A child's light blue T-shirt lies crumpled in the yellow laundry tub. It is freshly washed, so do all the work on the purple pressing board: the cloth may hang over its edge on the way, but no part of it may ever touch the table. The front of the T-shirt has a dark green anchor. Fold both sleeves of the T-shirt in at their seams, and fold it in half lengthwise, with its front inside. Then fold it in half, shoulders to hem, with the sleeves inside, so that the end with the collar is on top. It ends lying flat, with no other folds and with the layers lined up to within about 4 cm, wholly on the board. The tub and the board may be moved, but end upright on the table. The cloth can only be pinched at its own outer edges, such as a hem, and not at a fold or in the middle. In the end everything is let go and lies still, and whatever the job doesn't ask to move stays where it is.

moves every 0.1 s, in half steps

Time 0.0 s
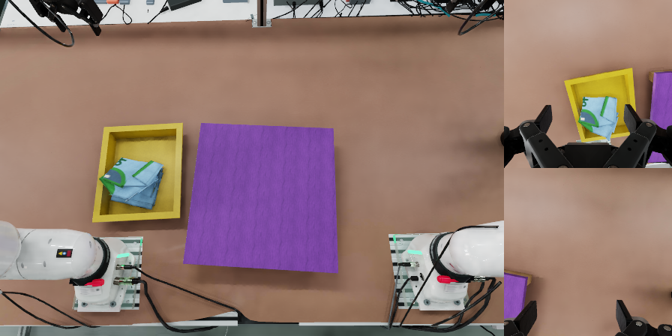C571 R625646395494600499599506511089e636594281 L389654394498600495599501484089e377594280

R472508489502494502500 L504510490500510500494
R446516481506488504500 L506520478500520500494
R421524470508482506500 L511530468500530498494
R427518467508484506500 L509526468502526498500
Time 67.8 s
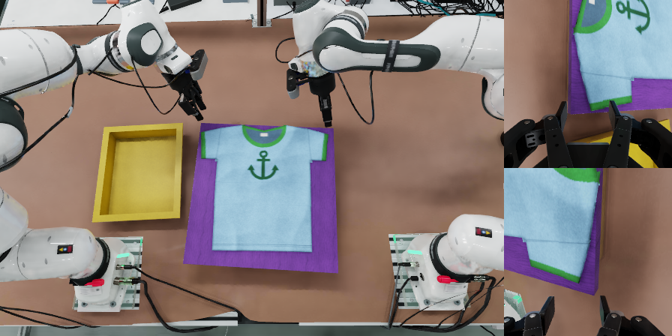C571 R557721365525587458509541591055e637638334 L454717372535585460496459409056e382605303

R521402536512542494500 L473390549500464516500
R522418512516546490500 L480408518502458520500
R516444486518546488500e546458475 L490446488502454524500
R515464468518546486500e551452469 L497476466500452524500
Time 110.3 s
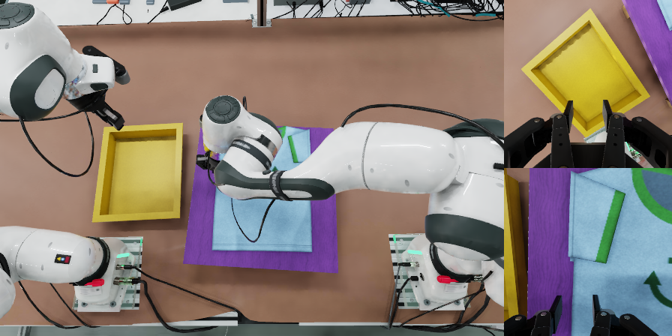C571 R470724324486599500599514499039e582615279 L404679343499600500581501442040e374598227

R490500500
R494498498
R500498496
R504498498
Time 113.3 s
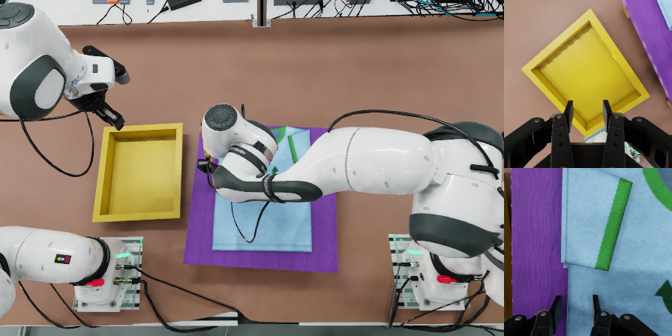C571 R469733324487599500599513499039e579620280 L404679343499600500581501442041e374598227

R486514502
R486514502
R486514502
R488512502
R488512502
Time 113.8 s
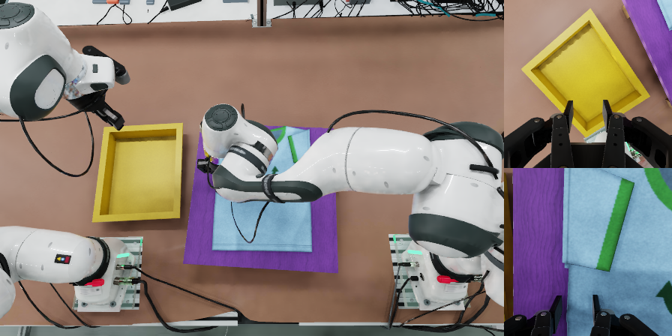C571 R469733324487599500599513499039e579620280 L404679343499600500581501442041e374598227

R488512502
R488502502
R490492502
R490492502500500502462
R490492502500500502462
R492492500500500502464
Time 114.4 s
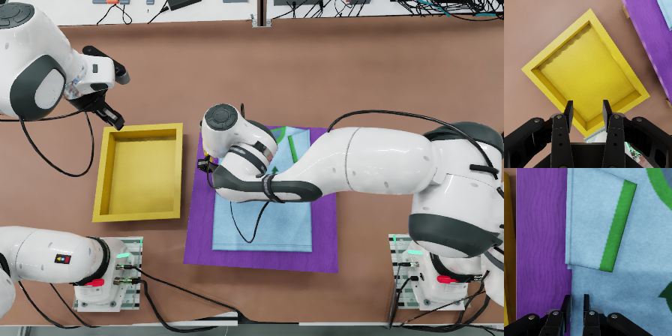C571 R468733324486599500599514499015e579620280 L404679343499600500581501442041e374598227

R494496500500500500482
R496496500500500500489
R496496500500500500489
R496496500500500500489
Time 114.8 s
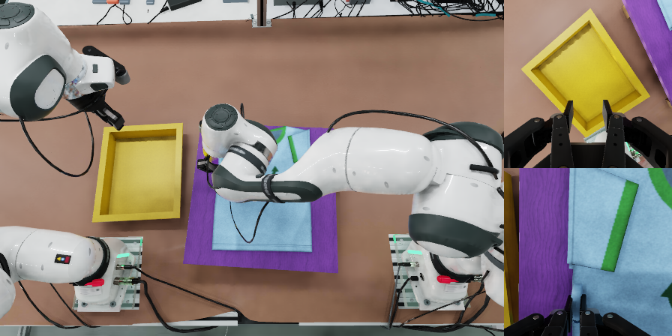C571 R468732324486599500599514499011e578620280 L404679343499600500581501442041e374598227

hold
hold
hold
hold
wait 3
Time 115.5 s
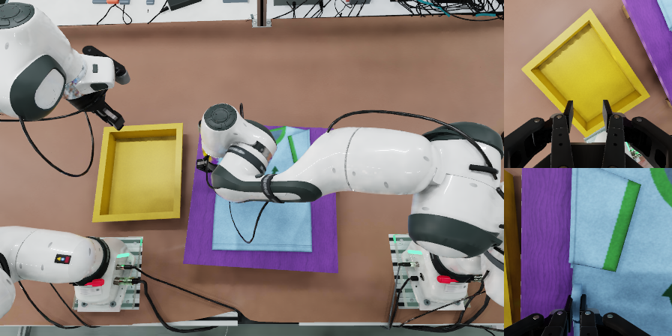C571 R467732324486599500599514499011e578620280 L404679343499600500581501442041e374598227

hold
hold
R510464500500500492490
R520428498500500486490
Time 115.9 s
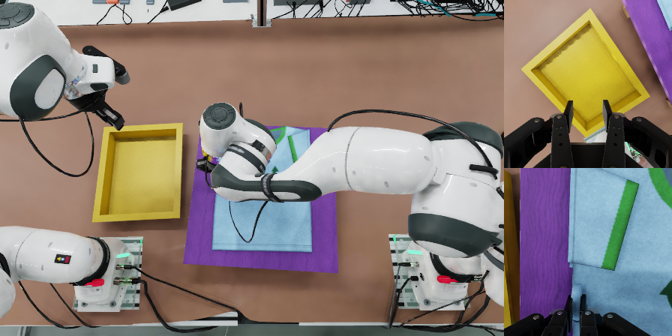C571 R468731323487599499599513499011e579620280 L404679343499600500581501442041e374598227

R530394501502500482490
R540372507506502482490
R556368509508504484490
R568372507508504486490
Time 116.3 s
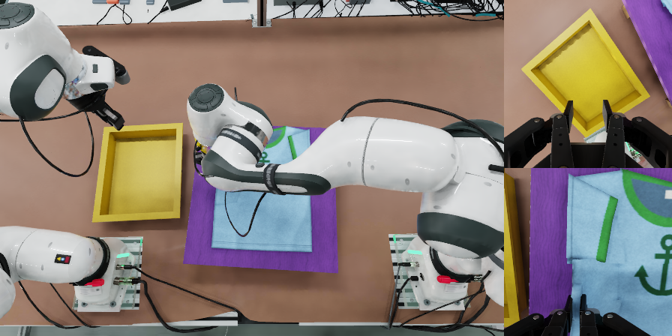C571 R471715323495600497600505500011e582616279 L404679343499600500581501442041e374598227

R582384504510504490490
R592394502510504492490
R606406498510504500490
R620416494508504508490
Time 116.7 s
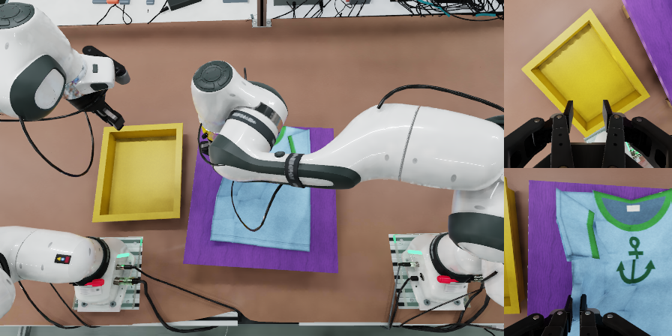C571 R480699324496600499600504499011e591608277 L404679343499600500581501442041e374598227

R630434490508504516490
R632448491508502522490
R620464486508500522490
R622480484505498528490
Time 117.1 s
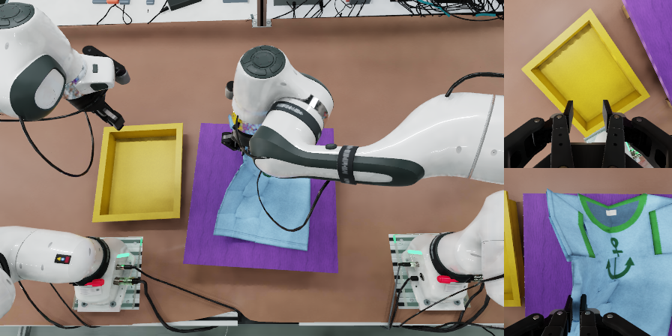C571 R493689325486599501599514496011e608598273 L404679343499600500581501442041e374598227

R622492484505498534490
R612500484505498532490
R618510478503498538490
R619516474499498542490
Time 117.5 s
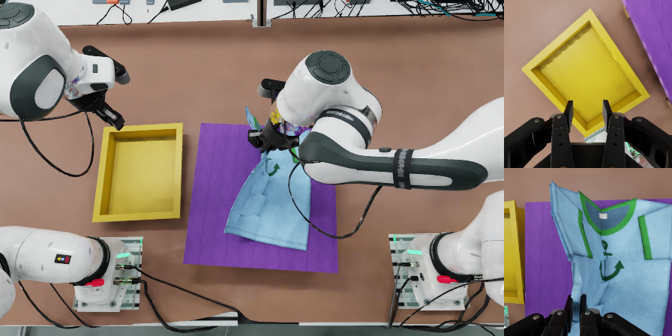C571 R505689326471596504596529497011e626593270 L404679343499600500581501442041e374598227

R605518474499498540490
R607530474499498538490
R605536472499498540490
R593538472499498536490
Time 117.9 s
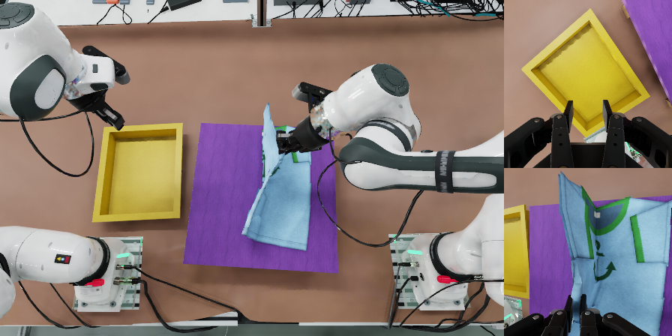C571 R518693326454589505589546498011e642592267 L404679343499600500581501442041e374598227

R589550468499498534490
R581558464499498534490
R567556461497498530490
R559564461497498528490
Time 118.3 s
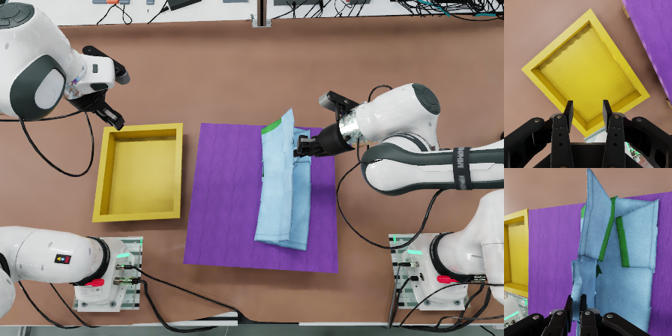C571 R528701327443582506582557498011e652593271 L404679343499600500581501442041e374598227

R547562461498496526490
R537558461496496524490
R529548459496496520490
R523540456494496516490
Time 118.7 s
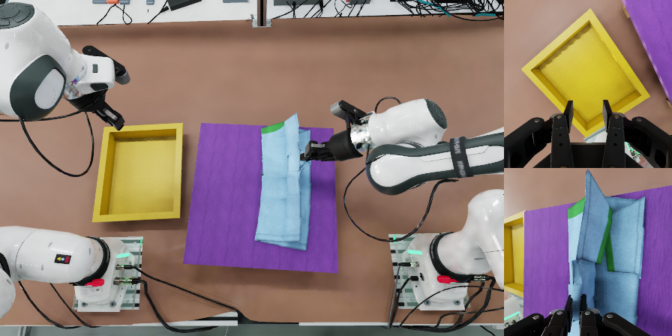C571 R533710327437577507577563499011e657596281 L404679343499600500581501442041e374598227

R519532456494496516490
R517528458494496514490
R515524458494496514490
R513522456494496514490
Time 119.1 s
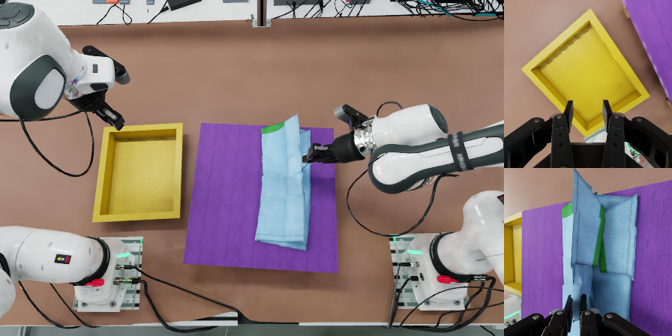C571 R535714327434575507575566499011e660599288 L404679343499600500581501442041e374598227

R511522456494496512490
R511522456494496512490
R511522456494496512490
R507518456496496510490
